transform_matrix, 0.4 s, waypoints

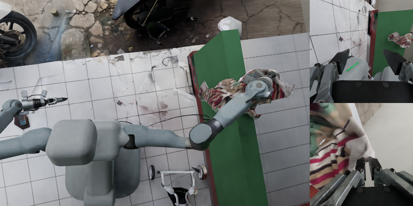R 340 -1029 776, 37 -79 -48, 73 -7 68, 9. L 222 235 380, 19 -89 -41, 8 -40 91, 71. Camera 145 -197 1683, 4 -14 -99, -1 -99 14
right matrix: 0.577 0.727 0.373 0.340 0.604 -0.072 -0.794 -1.029 -0.550 0.683 -0.481 0.776; gripper: 0.009
left matrix: 0.979 0.077 0.187 0.222 0.202 -0.398 -0.895 0.235 0.006 0.914 -0.405 0.380; gripper: 0.071

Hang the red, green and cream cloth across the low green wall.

right matrix: 0.571 0.734 0.368 0.340 0.624 -0.097 -0.776 -1.025 -0.534 0.672 -0.513 0.775; gripper: 0.000
left matrix: 0.980 0.073 0.185 0.222 0.199 -0.399 -0.895 0.235 0.008 0.914 -0.406 0.380
